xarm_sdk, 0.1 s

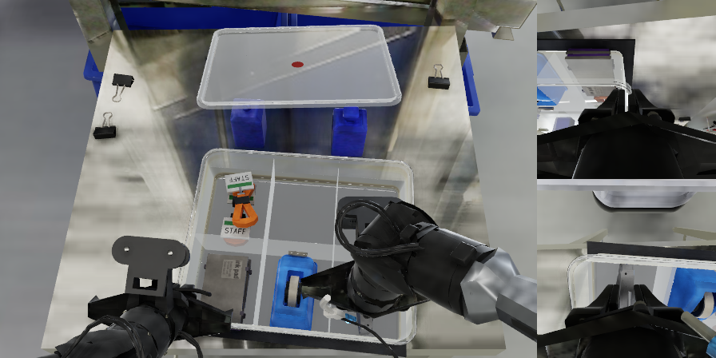R 199 -94 46, 6 2 -100, -1 100 2, 17. L 199 137 66, 57 -4 -82, 7 100 0, 3. Camera 7 -14 705, 49 6 -87, 4 -100 -5
right.set_servo_cartesian([199.2, -94.2, 46.1, 178.8, 3.2, -179.8])
right.set_gripper_position(187)
left.set_servo_cartesian([198.8, 137.3, 66.3, 179.9, 34.8, 175.9])
left.set_gripper_position(32)

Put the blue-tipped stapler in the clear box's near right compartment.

right.set_servo_cartesian([197.1, -96.3, 44.9, 179.2, 2.8, -179.9])
right.set_gripper_position(38)
left.set_servo_cartesian([198.8, 137.5, 66.2, 179.9, 34.8, 175.9])
left.set_gripper_position(0)
